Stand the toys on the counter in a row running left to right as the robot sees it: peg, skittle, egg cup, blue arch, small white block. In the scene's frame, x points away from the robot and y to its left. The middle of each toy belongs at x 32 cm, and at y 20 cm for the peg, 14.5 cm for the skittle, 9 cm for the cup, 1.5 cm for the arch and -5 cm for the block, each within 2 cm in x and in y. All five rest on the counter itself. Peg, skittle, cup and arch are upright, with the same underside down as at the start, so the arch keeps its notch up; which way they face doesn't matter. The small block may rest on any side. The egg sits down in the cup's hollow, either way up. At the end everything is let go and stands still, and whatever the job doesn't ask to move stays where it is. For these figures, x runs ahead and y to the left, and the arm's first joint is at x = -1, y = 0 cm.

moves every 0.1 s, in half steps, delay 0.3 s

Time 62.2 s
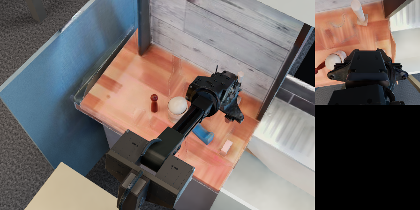C565 R537699342518597517427502568035

R525486547500492502500
R509498522
R500500508
R496496502
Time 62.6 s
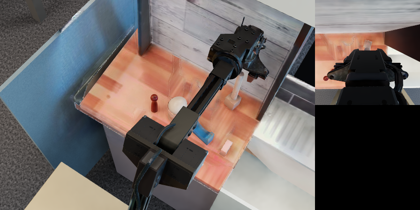C565 R546688356517596520419502558035

R496494500
R494496500
R494496500
R496496502
R498496502
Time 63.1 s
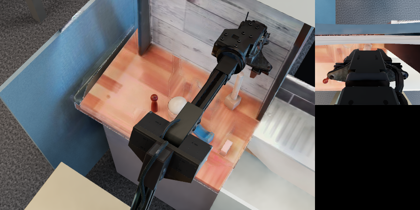C565 R547688358516597520418502557035

hold
hold
hold
R500518500
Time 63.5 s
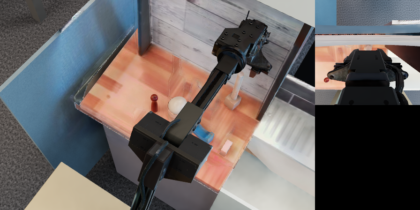C565 R546688358515597520418501557035

R498536500
R498546500
R498550498
R498540500
R498528500
R500516502502500500465
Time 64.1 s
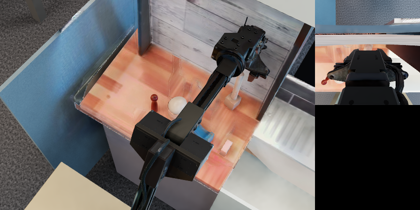C565 R546693358515597519418501557035

R500510502502500500465
R500508502502500500479
R498508500500498500488
R500506500500498500488
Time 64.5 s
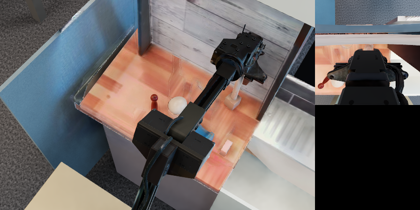C565 R546697358515597519418501557017

R498504502502500500488
R500488502
R500472500
R498458502
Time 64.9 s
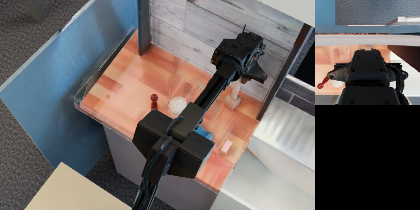C565 R546697358515597520418501557013

R498446502
R500458502
R500474502
R500486500
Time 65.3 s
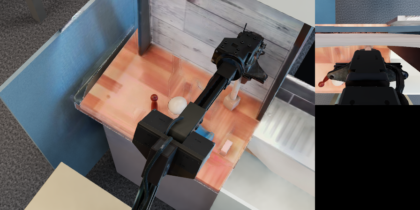C565 R546695357513597518418501557013

R498490500
R498488500
R500488500
R500492500
R500494500
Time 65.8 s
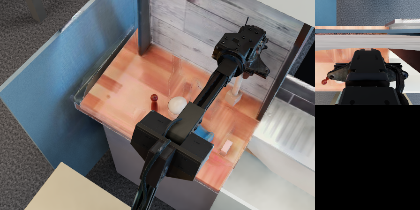C565 R546692358514597519418501557013

R498496500
hold
hold
hold
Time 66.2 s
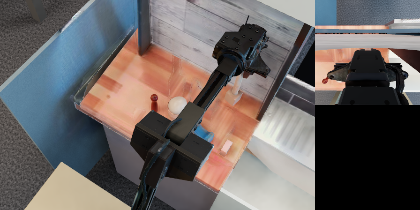C565 R546691358514597519418501557013

hold
R476500507
R453502513500500498490
R423500518
R391502528
R380500531502494498490
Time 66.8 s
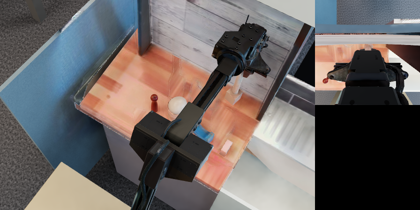C565 R545690358514597519418500558013

R373502529504494498490
R373504519502494498490
R373506513502494498490
R374506503502494498490
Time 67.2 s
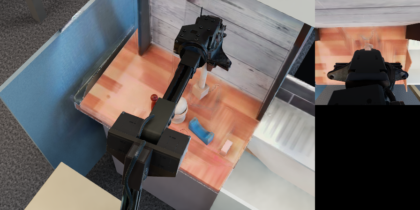C565 R525690362513597518419500559013

R375508493502492498490
R401516486502494498490
R429522484504494498490
R463532488500496498490
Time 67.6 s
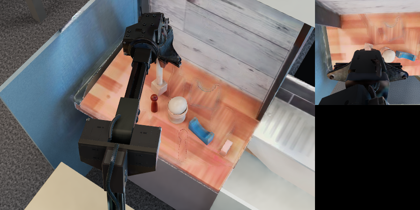C565 R502691363514597518419501559013

R486536493
R500528500
R500520500
R502516500500500498524
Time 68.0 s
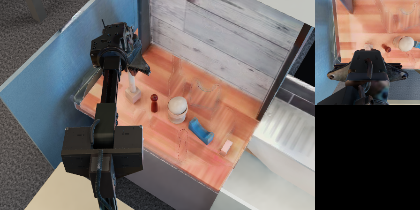C565 R489695361514597519418500557013

R502512500500500498524
R500508500500500498519
R502508500
R502508500
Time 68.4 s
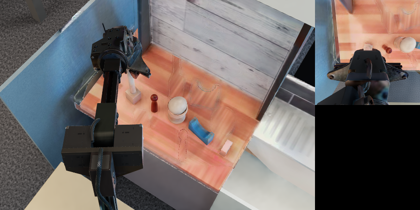C565 R490697361514597520418500557025

R500508502
R500506500
R500504500
hold
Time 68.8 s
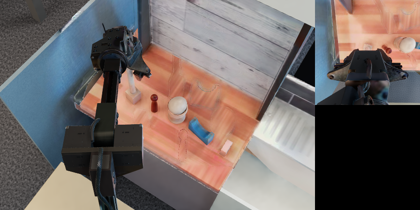C565 R490697361514597520418501557035

hold
hold
hold
R498474500502500502500
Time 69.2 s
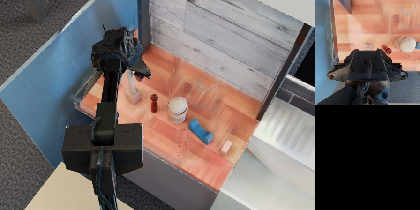C565 R490698361515597519418501557035

R498448502
R494434496502498502518
R492424492504498502518
R478430469500500502510
R467436450
R469452454
R476472461500498500500
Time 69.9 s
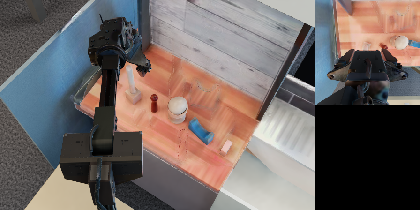C565 R490688359516597519418502558052

R487486477
R493494488
R498496494
R500498492
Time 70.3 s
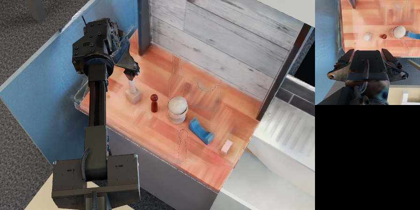C565 R485680353515597521418500557052

R500498492
R500498494
R500496496
hold
hold
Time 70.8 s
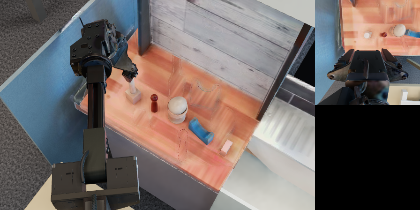C565 R484680352515597520418501557052

hold
hold
hold
hold
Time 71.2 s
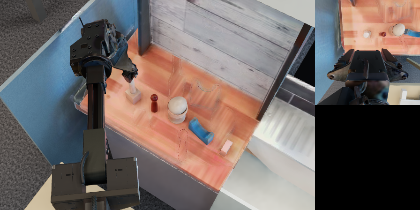C565 R484679352515597520418501557052

hold
hold
hold
hold
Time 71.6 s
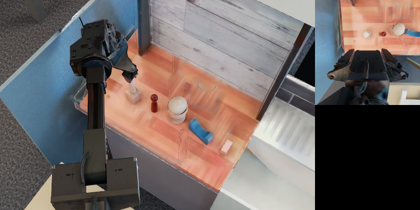C565 R484679351515597520418501557052

hold
hold
hold
hold
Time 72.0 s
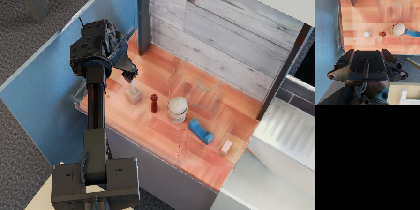C565 R484679351515597520418501557052

done
